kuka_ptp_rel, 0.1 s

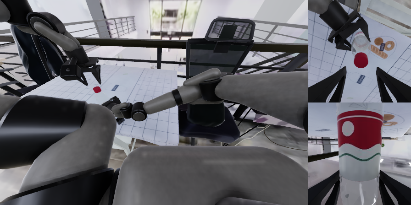R joints -66 -6 -96 -93 -106 10 -45, 394 334 114, 60 74 -29, -78 63 0, 61. L joints -10 123 16 -112 22 -74 -78, 396 334 254, 0 2 -100, -24 97 2, 52. Torso joints 499. Base. Camera 67 60 470, 69 0 -73, 0 -100 0

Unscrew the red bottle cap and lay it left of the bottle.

R: GRIP(21.3)
L: PTP_REL {A1 0.07, A2 -1.64, A3 -1.00, A4 -0.86, A5 -1.66, A6 0.92, A7 0.15}
L: GRIP(43.9)
